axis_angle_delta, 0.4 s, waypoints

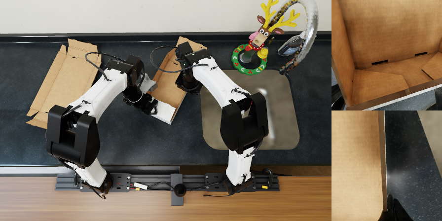R 384 -89 49, 1 1 -100, -45 -89 -2, 2. L 296 88 64, -24 -31 -92, -51 -77 39, 92. Camera 90 1 780, 26 1 -96, 0 -100 -1

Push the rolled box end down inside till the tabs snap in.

right position: 0.0 -0.1 -0.8; rotation: -0.96 0.27 -0.12 1.1; gripper: 0.0
left position: 0.5 -0.4 0.4; rotation: -0.01 -0.03 1.00 19.8; gripper: 8.2
